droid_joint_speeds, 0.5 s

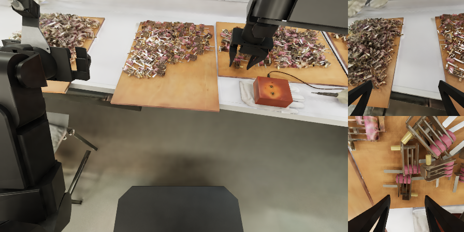R joints -84 32 95 -91 -109 -71 65, 598 -182 28, -1 0 -100, -23 -97 0, 51. L joints 13 -18 5 128 12 1 -84, 530 287 108, 84 8 -54, 0 -99 -13, 100. Torso joints 140. Base. Camera 219 23 366, 50 0 -87, 0 -100 0

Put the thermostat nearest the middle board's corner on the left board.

[0.03, 0.00, 0.00, 0.01, 0.00, 0.01, -0.02, 0.50, 0.00, 0.00, 0.00, 0.00, 0.00, 0.00, 0.00, 0.01, 0.000, 0.000, 0.000, 0.000]
